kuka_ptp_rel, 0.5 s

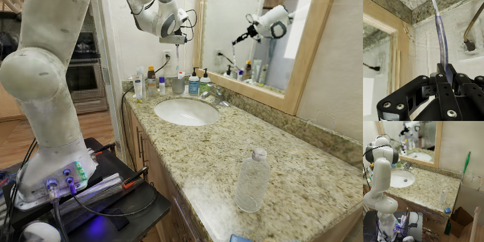R joints -19 28 42 -102 -2 176 -19, 780 266 318, 68 44 -58, -51 86 5, 11. Camera -97 -567 382, 67 60 -45, 67 -74 1

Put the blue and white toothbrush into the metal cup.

PTP_REL {A1 -0.14, A2 4.24, A3 -0.79, A4 -2.06, A5 -0.40, A6 5.52, A7 -1.09}
GRIP(0.3)
